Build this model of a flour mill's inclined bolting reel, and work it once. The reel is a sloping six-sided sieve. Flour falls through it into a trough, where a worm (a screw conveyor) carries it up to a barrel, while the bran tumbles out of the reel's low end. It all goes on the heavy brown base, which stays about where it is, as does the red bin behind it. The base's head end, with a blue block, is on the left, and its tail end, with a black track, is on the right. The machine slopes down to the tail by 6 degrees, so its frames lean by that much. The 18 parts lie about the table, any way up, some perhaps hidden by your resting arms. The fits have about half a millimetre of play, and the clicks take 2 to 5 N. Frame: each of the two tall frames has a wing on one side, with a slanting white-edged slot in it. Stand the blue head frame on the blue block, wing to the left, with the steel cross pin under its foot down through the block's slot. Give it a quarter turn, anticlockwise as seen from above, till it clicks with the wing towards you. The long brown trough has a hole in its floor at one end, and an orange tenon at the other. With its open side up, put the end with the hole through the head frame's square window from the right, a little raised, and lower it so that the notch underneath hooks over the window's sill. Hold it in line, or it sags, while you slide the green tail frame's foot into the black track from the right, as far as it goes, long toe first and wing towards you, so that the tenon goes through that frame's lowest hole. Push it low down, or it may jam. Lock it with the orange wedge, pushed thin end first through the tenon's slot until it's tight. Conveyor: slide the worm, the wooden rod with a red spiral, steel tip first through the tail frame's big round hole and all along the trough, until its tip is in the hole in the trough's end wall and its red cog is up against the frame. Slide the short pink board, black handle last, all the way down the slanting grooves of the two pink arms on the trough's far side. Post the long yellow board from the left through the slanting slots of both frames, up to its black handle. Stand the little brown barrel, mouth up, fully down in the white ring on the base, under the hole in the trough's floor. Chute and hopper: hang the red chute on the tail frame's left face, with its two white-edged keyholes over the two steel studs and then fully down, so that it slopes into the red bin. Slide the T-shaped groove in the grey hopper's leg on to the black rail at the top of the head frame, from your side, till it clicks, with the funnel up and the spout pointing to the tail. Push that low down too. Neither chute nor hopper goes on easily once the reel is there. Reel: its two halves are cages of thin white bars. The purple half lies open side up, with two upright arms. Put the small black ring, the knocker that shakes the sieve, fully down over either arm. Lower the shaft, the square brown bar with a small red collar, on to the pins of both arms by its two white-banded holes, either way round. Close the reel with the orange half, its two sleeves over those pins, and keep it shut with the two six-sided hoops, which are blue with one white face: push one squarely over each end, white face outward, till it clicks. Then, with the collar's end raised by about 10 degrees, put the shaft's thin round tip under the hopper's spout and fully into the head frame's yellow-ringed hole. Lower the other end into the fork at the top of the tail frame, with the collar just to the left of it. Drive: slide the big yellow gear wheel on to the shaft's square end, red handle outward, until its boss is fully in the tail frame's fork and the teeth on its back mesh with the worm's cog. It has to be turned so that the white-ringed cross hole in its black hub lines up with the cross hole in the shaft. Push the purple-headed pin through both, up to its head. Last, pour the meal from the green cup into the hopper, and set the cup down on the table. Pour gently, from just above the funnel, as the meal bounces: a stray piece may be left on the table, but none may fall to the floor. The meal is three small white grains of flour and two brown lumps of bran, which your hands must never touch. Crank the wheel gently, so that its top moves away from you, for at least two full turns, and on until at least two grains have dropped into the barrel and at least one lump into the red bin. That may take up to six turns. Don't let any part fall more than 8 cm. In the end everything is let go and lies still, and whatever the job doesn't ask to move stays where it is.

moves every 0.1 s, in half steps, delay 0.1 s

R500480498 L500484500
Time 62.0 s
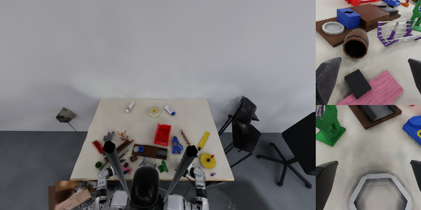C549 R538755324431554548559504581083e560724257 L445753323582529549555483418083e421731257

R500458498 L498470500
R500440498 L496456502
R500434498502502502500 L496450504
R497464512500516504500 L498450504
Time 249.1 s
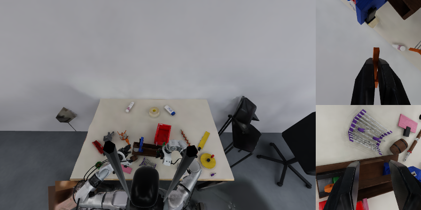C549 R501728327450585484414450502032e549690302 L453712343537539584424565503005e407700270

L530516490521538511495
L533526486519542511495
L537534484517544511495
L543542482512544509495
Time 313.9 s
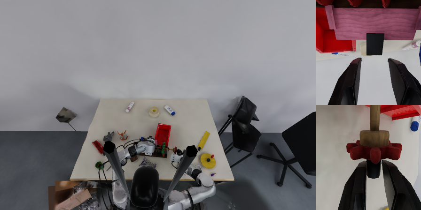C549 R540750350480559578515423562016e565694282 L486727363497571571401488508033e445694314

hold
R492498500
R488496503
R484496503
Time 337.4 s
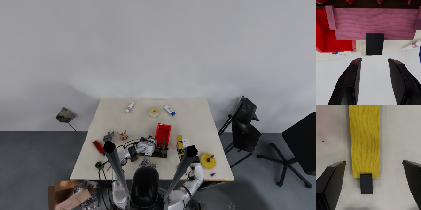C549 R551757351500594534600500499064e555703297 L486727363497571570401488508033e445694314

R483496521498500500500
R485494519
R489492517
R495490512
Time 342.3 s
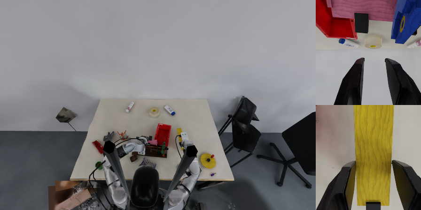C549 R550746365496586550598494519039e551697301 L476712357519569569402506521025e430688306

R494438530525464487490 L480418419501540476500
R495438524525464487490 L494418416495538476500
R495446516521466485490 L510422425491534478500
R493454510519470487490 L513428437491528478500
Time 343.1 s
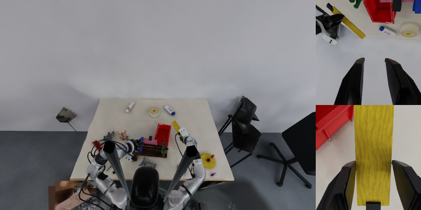C549 R548728370484574566583474549039e556691297 L478684335557560556419527553025e420679296

R492470496511474487490 L544494462494518494500
R490470495511472487490 L557524471492514502500
R492474494509474488490 L563538477492512506500e526508535
R489472489511470485490 L536528492494504506500e519510525
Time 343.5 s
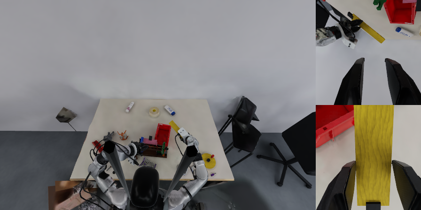C549 R546724369478571567572466560039e558689294 L487685329563561548426529561025e422678298

R487470485513466481490 L512514501
R489470479513462479490 L496504506
R485474477513460477490 L496506506
R489478475513460477490 L496506506
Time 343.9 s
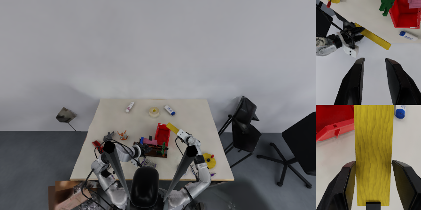C549 R544719366472569567554454570039e560687290 L489686328563562547426528562025e424679300

R490480470513460477490 L496506506
R494486468511462475490 L498504504
R496492466511462475490 L498504504
R498494464511464475490
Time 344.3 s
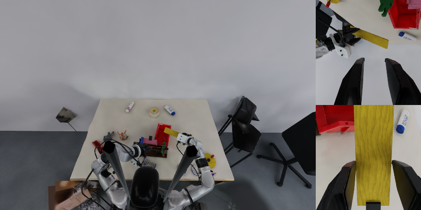C549 R543715361466569564530443576039e563686285 L488686329562562547426528561025e424679300

R500496464511464475490
R504494464513464475490
R506496464515464475490
R510494463517466475490
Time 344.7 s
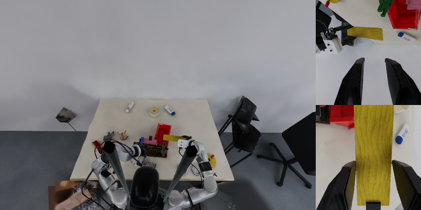C549 R544714354463569562504434575039e565684280 L488687329562562547425529560025e424679300

R510492465517466473490
R508490468519466473490
R508490470519468473490
R510488469519470473490
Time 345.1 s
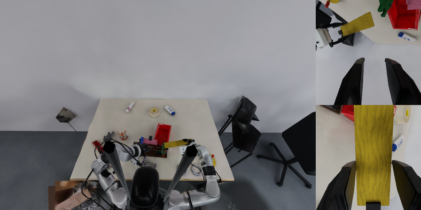C549 R545712348462569561478429567039e566683275 L488687329562562547426529560025e424679300

R511486471519470471490
R511484473519470471490
R511484475519472471490
R513480479521474471490
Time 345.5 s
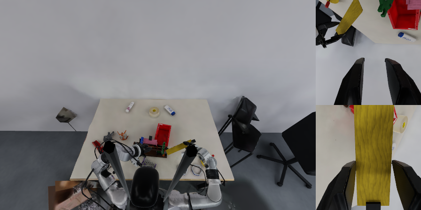C549 R546710343462569561454428552039e566681271 L488687329562562547426529560025e424679300

R513478481521474471490
R513470485523476471490
R515464489525476473490
R512460493527476475490
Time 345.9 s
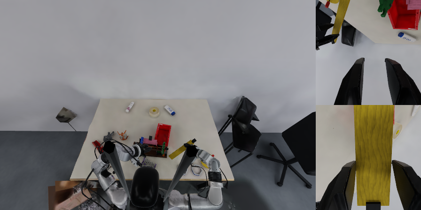C549 R548705340463567564435432534039e566680268 L488687329562562547426529560025e424679300

R508460498529476478490
R486474499525472481490
R464488500521468483490
R438502501515464485490
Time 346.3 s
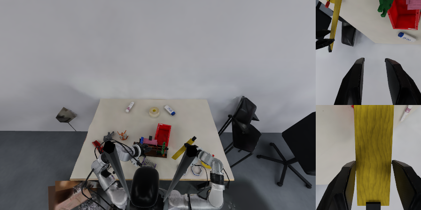C549 R545700339460562567423438511039e566680268 L488687329562562547426529560025e424679300

R422510502511462485490
R442508503508474492490
R442506503510476493490
R442504501510478493490
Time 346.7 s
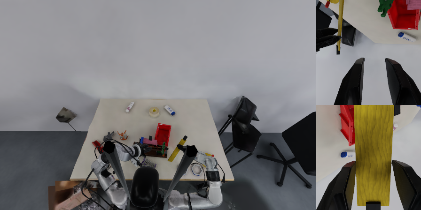C549 R534702339451562562418443492039e566680271 L488687329562562547426529560025e424679300

R436506499510476493490
R460502502506486496490
R468500502506490498490
R470500500506490498490
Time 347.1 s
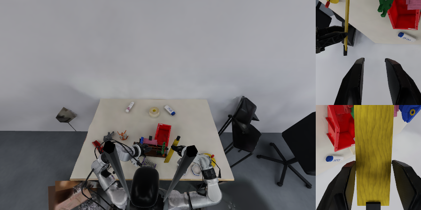C549 R525703338446561558418447480039e565681273 L488687329562562547426529560025e424679300

R470500498506490498490
R474500499504492498490
R478498501504494500490
R482498501504494500490
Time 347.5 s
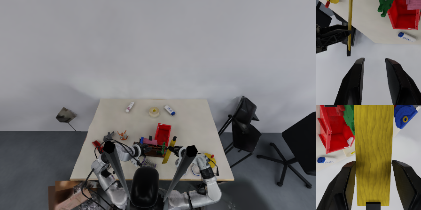C549 R520703337444561556418449474039e565681274 L488687329562562547426529560025e424679300

R484498501504494500490
R484500501504494500490
R482498503504496500490
R486498503e501512510
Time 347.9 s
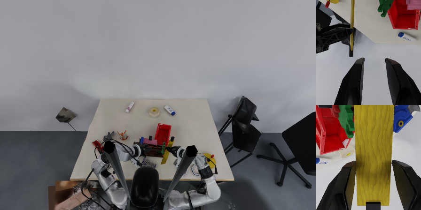C549 R517704337443561555419451469039e565682275 L488687329562562547426529560025e424679300

R494498504
R498494504
R498488504
R500496502
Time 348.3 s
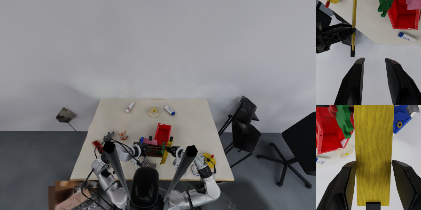C549 R516704337443561555418452469039e565683276 L488687329562562547426529560025e424679300

R500498502
R502498504
R502498504
hold
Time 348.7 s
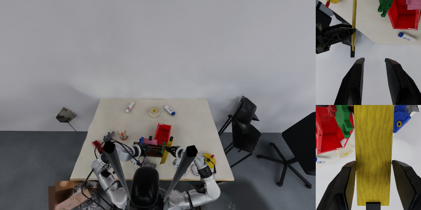C549 R516703337443560555418451469039e565683276 L488687329562562547426529560025e424679300

hold
hold
R470502492504488498490
R441504481508476494490
R433504477510474491490
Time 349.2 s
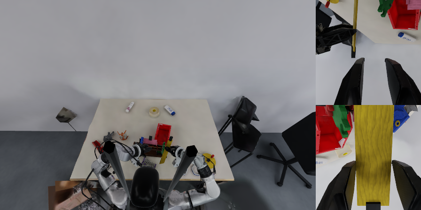C549 R512704336439560552421451464039e565683278 L488687329562562547426529560025e424679300

R437502473513474489490
R438500471516476491490
R442500471516476491490
R463500482512486493490
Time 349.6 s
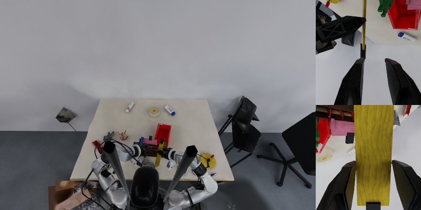C549 R500704331434559546426457448039e564685282 L488687329562562547426529560025e424679300

R471500483510488493490
R475500485510488493490
R473500483510488493490
R477500487508490496490
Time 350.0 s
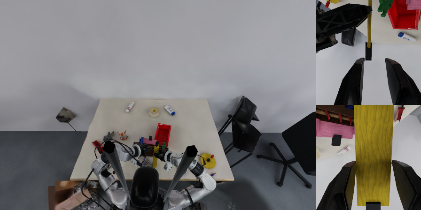C549 R495704328432559544429462441039e563685285 L488687329562562547426529560025e424679300

R481500489506492496490
R486500491506494496490
R486500493506494496490
R486502491506494496490
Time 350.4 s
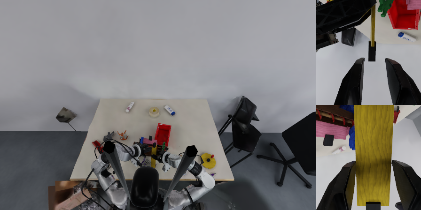C549 R492704326431559543431464437039e562685286 L488687329562562547426529560025e424679300

R486502491506494496490
R492504494504496496490
R496502498
hold
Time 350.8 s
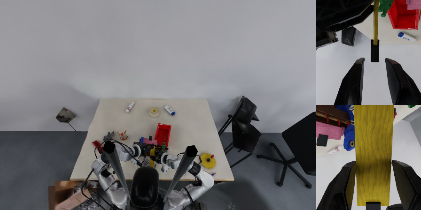C549 R490704324430558541433465435039e562685287 L488687329562562547426529560025e424679300

R502504502
R502504502
R502504502
hold
hold
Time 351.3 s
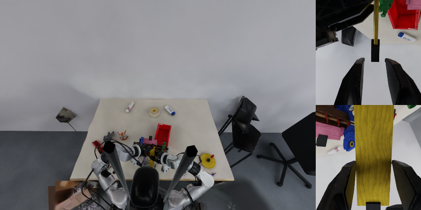C549 R490704324430559541433466435039e561685288 L488687329562562547426529560025e424679300

hold
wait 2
L510510507498502498500
L517516515
L517516519498500498500
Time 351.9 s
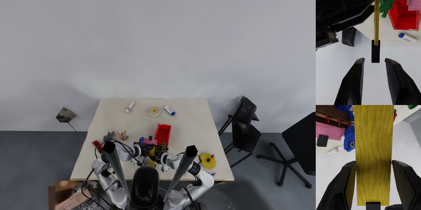C549 R490704324431559541432466435039e561685288 L490689330563563545427530561025e425680301

L513512517
L513510515
L511510513
L511508511
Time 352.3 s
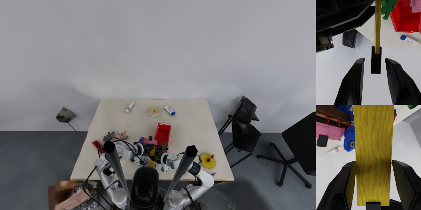C549 R490704324431559541432466435039e561685288 L492691332564563545427531561025e427681303

L509508510
L510508509
L508506508
L506502506
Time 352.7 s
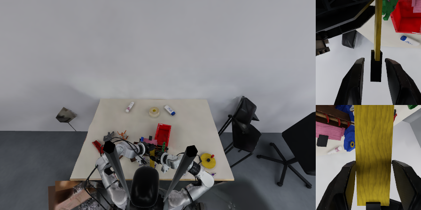C549 R490704324431559541432466435039e561685288 L494693333563563545427531561025e428682304

hold
L500498502500500500474
L500498500500500500474
L500498500500500500487
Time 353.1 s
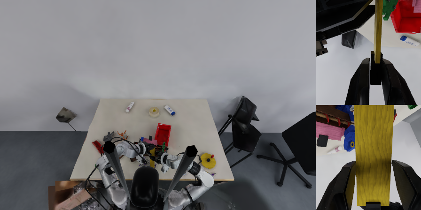C549 R490704324431559541432466435039e561685288 L494693334563563545426531560011e428682305

L500498498502500500489
L500498500502500500489
L500498498502500500489
hold
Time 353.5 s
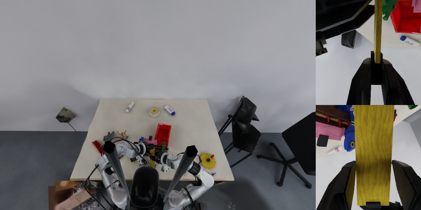C549 R490704324431559541432466435039e561685288 L494693334563563545426531560011e428682305

hold
hold
hold
R500500500500500502514
R500500500500500502510
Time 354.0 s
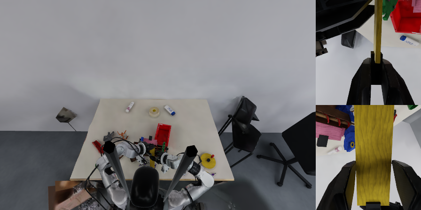C549 R490704324431559541432466434040e561685288 L494693334563563546426530560011e428682305

R500500500500500500508
hold
hold
hold
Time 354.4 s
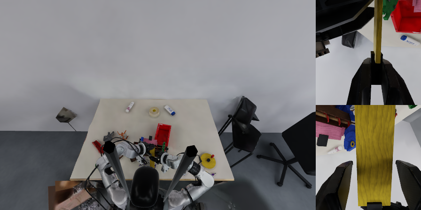C549 R490704325431559542432466435048e562685287 L494693334563563545426530561010e428682304

hold
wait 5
R514488491 L473498511491490490490
R527474483 L445494521485482481490
R523476483 L453496516485484483490
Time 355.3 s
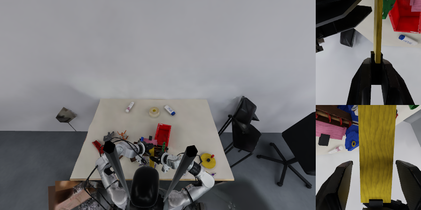C549 R493702324432559543431468435048e562684285 L489693337562561548423535554010e425683302

R521478481496500504500 L456500508485486483490
R525478481494500506500 L446504511483482481490
R523482485496502504500 L453504512485484485490
R516500495484506509535 L454506508485486485490
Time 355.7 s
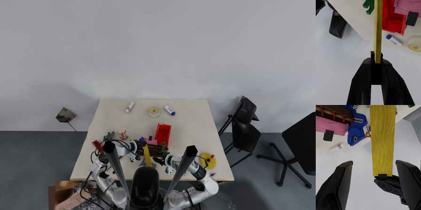C549 R497698321431558543431467435048e564682280 L479693340562560552421546541010e419685296

R510516505473512513535 L446516509481482483490
R510516509475512513523 L450516507483484487490
R511518511475516515505 L456518504483484487490
R515520511471518518500 L450526505479482487490
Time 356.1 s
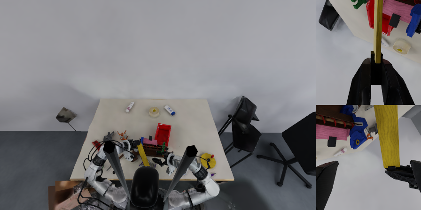C549 R499700322430559540430455444082e565682278 L470696341560560553421555528010e415686291

R512516509475516515500 L454526504481482489490
R510514507475516515500 L458530502479484487490
R512516507471518518500 L452540500477480487490
R512514505475516513500 L460534500480482491490
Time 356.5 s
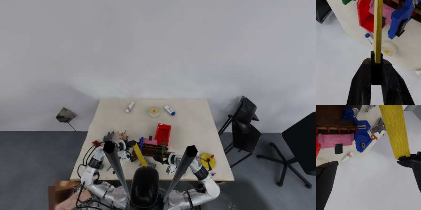C549 R501703324428558538430442458082e565683277 L460702343556563554422561509010e412686286

R512512505475518515500 L458532500480482491490
R512514505471520518500 L452534500477478487490
R512512505477518515500 L456530498481480489490
R510510505475518515500 L454522496483478489490
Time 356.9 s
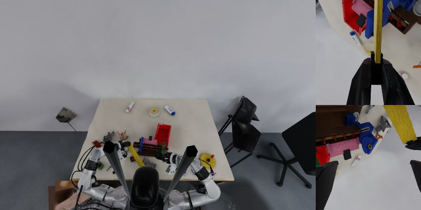C549 R503705325427558538432432473082e566683275 L451707343551567554424564492010e411686281

R512510503471522518500 L444520497483474487490
R510508501477518515500 L454516498485478489490
R512508501477520515500 L452506498489478487490
R510508499473520517500 L444498497489474485490
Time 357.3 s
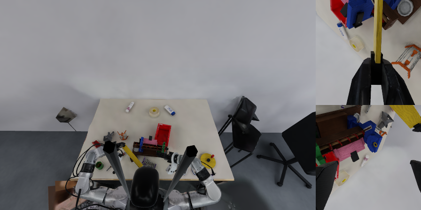C549 R505706325427557539435425489082e566683274 L442709343546568557429567477010e410684277

R508506500477516515500 L450500497491476486490
R508506498475518515500 L450492499493476482490
R512508497471520518500 L442488501495472480490
R510508497477518515500 L452488500495476484490
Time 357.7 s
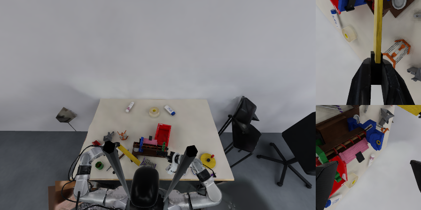C549 R507706326427555539442419506082e566682272 L431708343541567562440571463010e410683274

R506508498475518515500 L454502504495476482490
R508506500471520518500 L452514508493472478490
R510510499465526522500 L441530513491464474490
R512512499465528522500 L441542517491462472490
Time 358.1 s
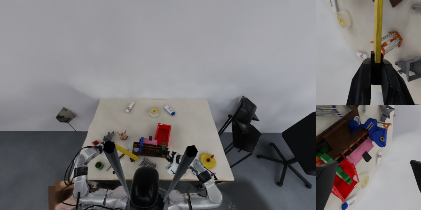C549 R508707326426554539451416524082e566681270 L423710345537565566454575452010e410683274

R510512501465526522500 L451558521489464475490
R506514500467524522500 L459568522487468475490
R506512500475518515500 L473556515489476481490
R506514500475518515500 L483558517491480482490
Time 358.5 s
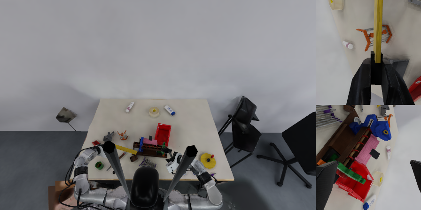C549 R510708326426553541465417544082e566681268 L416720348533566568474575440011e410686276

R504516500473520515500 L491566520491480484490
R504516500475518513500 L495562518491484486490
R504520500471520516500 L499546520494490492490
R504524500467522518500 L507536526498494496490
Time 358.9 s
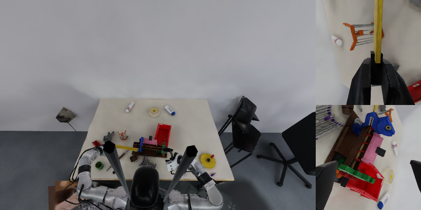C549 R510710327426552542476421557082e566681268 L415730351532566568484574435011e410690279

R504530498461524520500 L507526518e501528512
R502532498461526520500 L498512506e498516502
R500534500461526520500 L498492504
R500534502461528518500 L504484508
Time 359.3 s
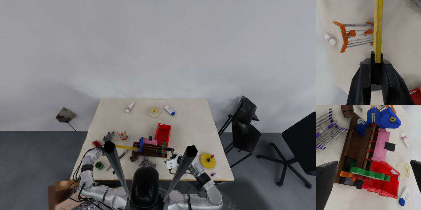C549 R511715327426553542494433574082e566681268 L416734354531567567485573434011e410693281

R504534508463528518500 L502496502
R507536512463530518500 L502496500
R511536515465530516500
R515536521465532516500
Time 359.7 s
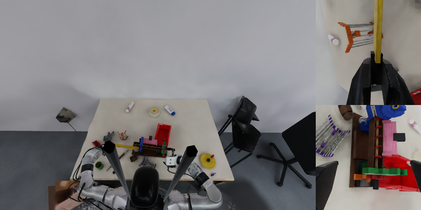C549 R511720329428554543512449585082e566683271 L416733354532567568485574434011e410693281

R517536523465534514500
R517538523465534514500
R517536521467532512500
R515530519470526510500
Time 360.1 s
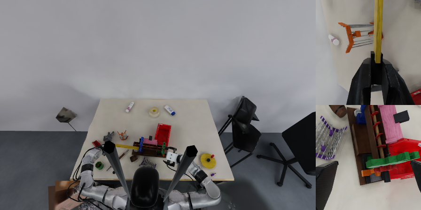C549 R513725333431557545532468589082e567686274 L416733354531567568485574434011e410693281

R513524517476522507500
R509516510484514505500
R506514508488512505500
R506514508488512505500
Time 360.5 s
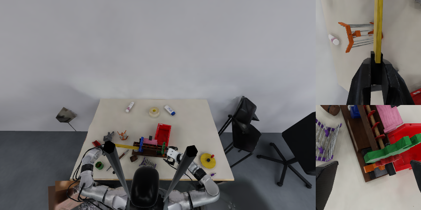C549 R515728336434560545541479589082e566688276 L416733354531566568485574434011e410693281

R504516508486512505500
R506516508484514505500e500518508
R506516508484514505500e500518508
R504504508492510502500
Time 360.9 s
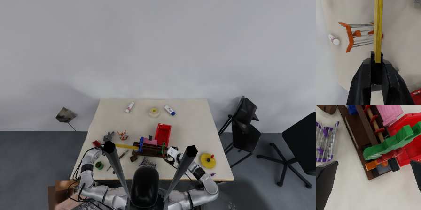C549 R516732337435562544548489587082e566689278 L416733354532566568486574434011e410693281

R502494508
R500496502
R498496502
R498496500
